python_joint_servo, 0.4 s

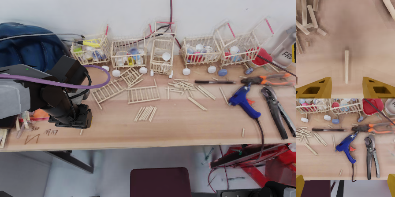R joints -13 77 97 -83 -6 -12, 276 -358 296, 46 0 -89, 0 -100 0, 93. L joints -25 90 53 -49 -2 -19, 244 201 40, 7 0 -100, -10 -99 -1, 30. Camera 53 5 544, 47 -4 -88, -4 -100 2
right.servo_j([-0.231, 1.344, 1.687, -1.441, -0.107, -0.203])
right.gripper.move(0.093)
left.servo_j([-0.439, 1.573, 0.931, -0.860, -0.032, -0.340])
left.gripper.move(0.030)

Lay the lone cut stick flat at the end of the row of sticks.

left.servo_j([-0.419, 1.535, 0.891, -0.851, 0.015, -0.303])
left.gripper.move(0.031)
